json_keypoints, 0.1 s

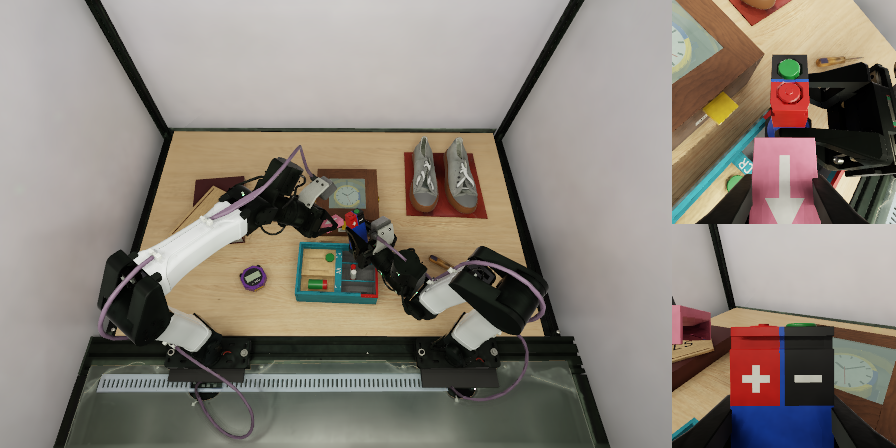R 274 -62 164, 82 57 -2, 57 -82 -10, 42. L 259 9 214, 16 -71 -68, -71 -56 42, 31. Camera -179 -1 961, 50 -1 -86, 0 -100 1
{"right": {"points": [175.2, -129.9, 166.5, 256.3, -36.2, 166.8, 291.3, -86.9, 160.8]}, "left": {"points": [239.7, 94.9, 296.4, 240.9, -4.9, 225.1, 276.9, 23.5, 203.8]}}

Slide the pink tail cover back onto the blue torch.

{"right": {"points": [175.2, -130.0, 166.5, 268.1, -53.4, 164.8, 279.4, -69.8, 162.8]}, "left": {"points": [244.3, 87.1, 296.4, 256.8, -4.0, 218.6, 271.1, 7.3, 210.3]}}
